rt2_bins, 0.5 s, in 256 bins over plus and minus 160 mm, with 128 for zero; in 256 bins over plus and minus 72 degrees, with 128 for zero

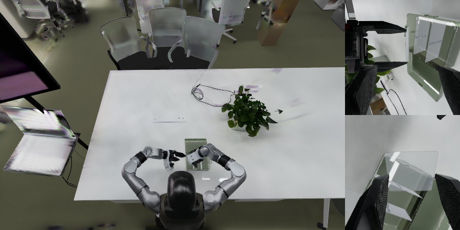R 266 -75 146, -1 49 -87, 87 43 23, 48. L 262 -8 174, 2 -85 -52, -1 52 -85, 66. Camera -89 29 1192, 55 1 -83, 0 -100 -2

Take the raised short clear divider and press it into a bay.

0 128 129 128 128 128 128 110 128 128 128 128 128 128 48
